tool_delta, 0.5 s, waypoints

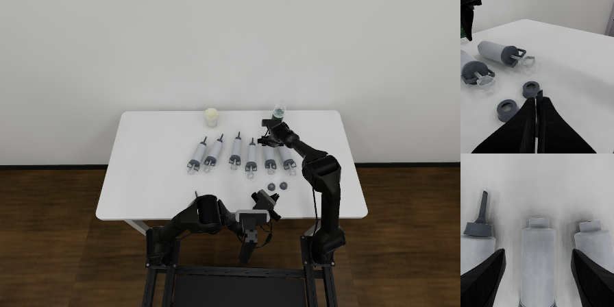R 193 1002 626, 0 95 31, 100 -1 3, 60. L 195 1002 364, 69 30 67, 69 2 -72, 5. Camera 1079, 0 87 50, 100 0 0

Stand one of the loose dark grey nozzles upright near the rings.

R500500500500500500501 L491502504501503498495
